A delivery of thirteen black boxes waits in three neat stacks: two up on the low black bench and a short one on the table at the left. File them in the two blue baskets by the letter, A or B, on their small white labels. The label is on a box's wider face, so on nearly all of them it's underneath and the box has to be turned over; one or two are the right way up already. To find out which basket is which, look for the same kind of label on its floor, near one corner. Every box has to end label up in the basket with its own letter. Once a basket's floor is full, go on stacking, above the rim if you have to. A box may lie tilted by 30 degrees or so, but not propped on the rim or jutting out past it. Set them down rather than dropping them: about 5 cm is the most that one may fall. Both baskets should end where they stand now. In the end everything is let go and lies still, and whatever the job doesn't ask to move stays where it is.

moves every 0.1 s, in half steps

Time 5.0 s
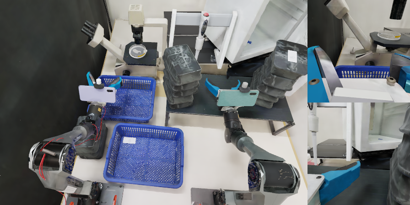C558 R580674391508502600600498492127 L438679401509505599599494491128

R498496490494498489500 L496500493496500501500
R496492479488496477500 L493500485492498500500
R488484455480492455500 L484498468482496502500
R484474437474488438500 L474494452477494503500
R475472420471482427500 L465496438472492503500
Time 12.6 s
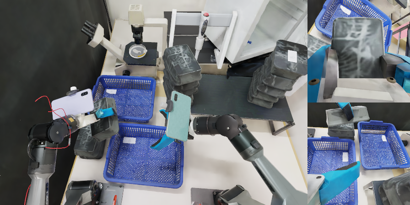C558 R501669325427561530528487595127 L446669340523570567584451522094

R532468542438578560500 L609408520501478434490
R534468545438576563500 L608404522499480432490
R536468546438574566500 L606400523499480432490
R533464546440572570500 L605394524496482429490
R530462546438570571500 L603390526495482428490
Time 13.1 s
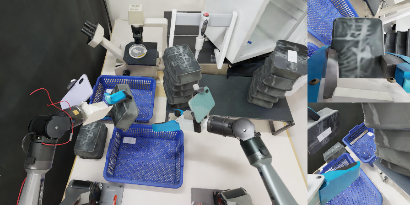C558 R507663333424545546564544563127 L467651344543557570552421533094

R522454544437564576500 L598392523494484429490
R515448542436558577500 L595394520492486431490
R503438540433550580500 L574412516494490443490
R496430535431544581500 L554428514495492456490
R483424531429536584500 L533452510497494472490
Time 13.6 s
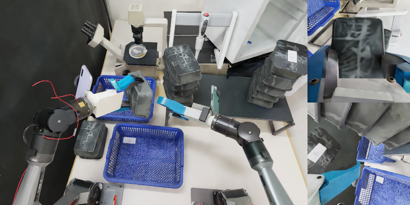C558 R507653340424531557547587516127 L481638347555545570521411540094

R476424530427530586500 L518468507500496483490
R462424524427520583500 L510476504501496487490
R452422520429514578500 L507476504503498491490
R455434512444510560500 L507478504503498491490
R460448506459508541500 L507478504503498491490
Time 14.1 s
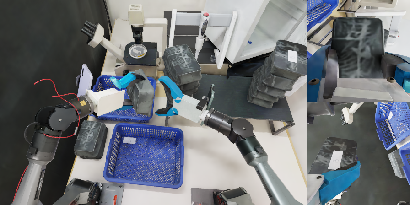C558 R498637344419516557495594465127 L483636348556543570517411542094

R477470506478506523500 L506482503501498493490
R493486507487504513500 L504488501
R501496507493504507500 L501492501
R501498507494502506500
R503498506496502504500
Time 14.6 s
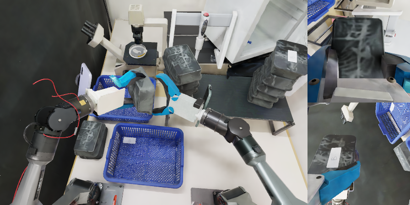C558 R495635344419515557489591460127 L484634348557541571514410541094

R503498506496502504500
R504498504
R503498503
hold
R503502503
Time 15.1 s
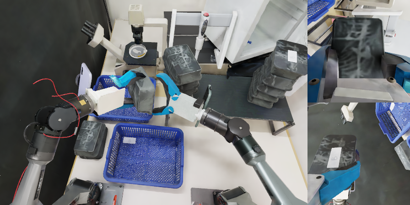C558 R495635344419514557487590459127 L484634348557541571514410541094

hold
R499502501500502500500
R496504501500504500500
R484502499
R473502493500504500500
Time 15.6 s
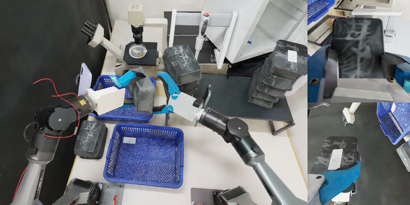C558 R494634345421514559485590459127 L484634348557541571514410541094

R469500489
R470496490
R482496493
R490496496
R493496496
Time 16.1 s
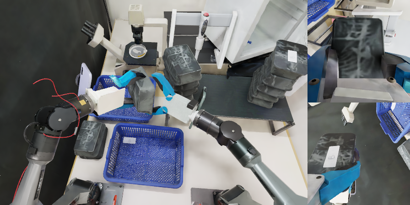C558 R491634344421514560484590458127 L484634348557541571514410541094

R494498494
R494496494
R494498494
R496498496
hold
hold
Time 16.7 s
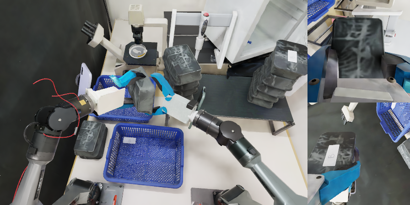C558 R490634344421514560484590459127 L484634348557541571514410541094

R500500500503500497474
R500500500501500499474
R500500500501500499482
R500500500501500499482
R500500500500500500482
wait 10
L501502499500500500534
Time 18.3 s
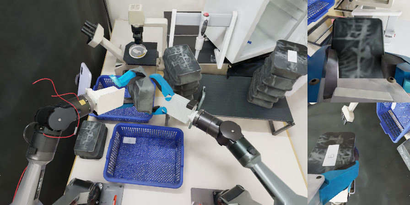C558 R490634344421514560485590459119 L484634348557541571514410541094

L500502497500500500534
L501502499500500500524
L500502500500500500505
hold
hold
hold
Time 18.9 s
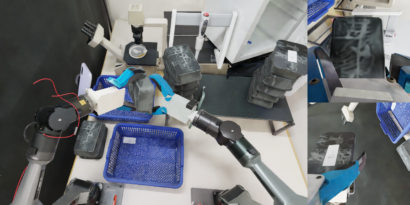C558 R490634344421514560486590459119 L484634348557541571514410541126

L486500497
L473498493499498501500
R506498500508498494490 L438512486506500523500
R510500501517496486490 L408524480512500542500
R508500500538490467490 L391542488520504568500
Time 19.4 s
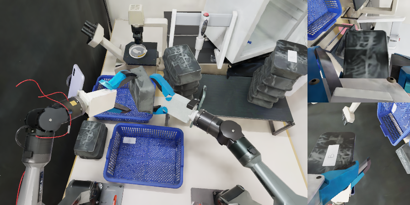C558 R491635345422515560490593464119 L473638347551547572524412540126

R503498497558486453490 L387554498522506583500
R497498494572482438490 L388560514524510596500
R497500494579480434490 L388558522521512602500
R499502499580478430490 L413548535519520603500
R499506499580478430490 L431538547518526602500
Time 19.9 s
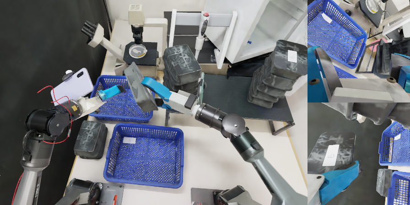C558 R491634344420518558531594514119 L455650348524562575577441523126

R500506500579476431490 L467526554519534597500
R503506500580476433490 L492522554518540596500
R504506501580474433490 L513502538522548592500
R506506503580472433490 L520488525526552590500
R506506503580472433490 L507472501533556589500
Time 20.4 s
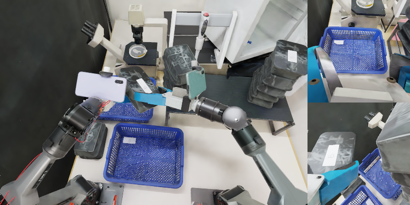C558 R491634344419523554558549565119 L458654355511562578599497488126

R507506504580472433490 L490462485538558587500
R507504504580470433490 L474452472543560587500
R507504504579470431490 L467442465547562583500
R507504504579468431490 L490440470552560579500
R509504506579466431490 L515442476554558573500
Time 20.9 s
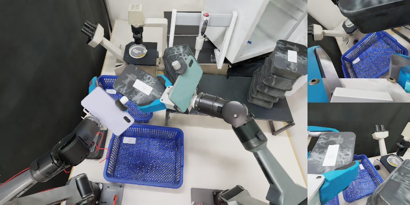C558 R492634345420531551547480586119 L458646348522545587570555454126

R510504510579466431490 L562440480554552559500
R510504510579464431490 L593438479551548548500
R511504511579464431490 L617438475547544532500
R511502514579462431490 L628442469544540524500
R513498513574462433490 L609458478536530515500
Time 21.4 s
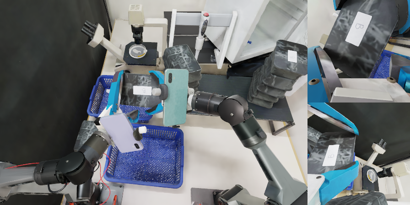C558 R493634346423541549503426567119 L479636342544526586538582456126

R513496510571464433490 L585470488528522511500
R511494500557472447490 L547480498518512507500
R508490491543480461490 L521486504511506506500
R508490494525488477490 L507488504509502506500
R507486499515494490490 L500490506509500506500
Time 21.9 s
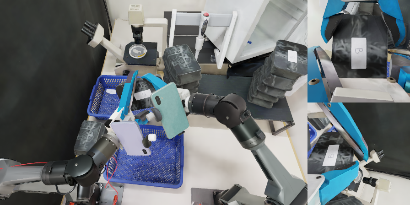C558 R493635345427549548470414542119 L488634340550521584533585459126

R507484501511498494490 L499490507509498506500
R507486504508500497490 L500490506507498504500
R509486506508500497490 L500492506507498504500
R507488504507500499490 L499494504
R506490503507500499490 L497496503
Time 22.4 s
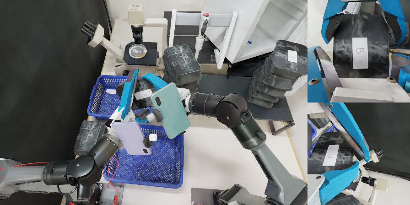C558 R494634345428549549469414540119 L488633341550519585532587462126

R504490501
R503492503
R500494503
R499496501
R499496501
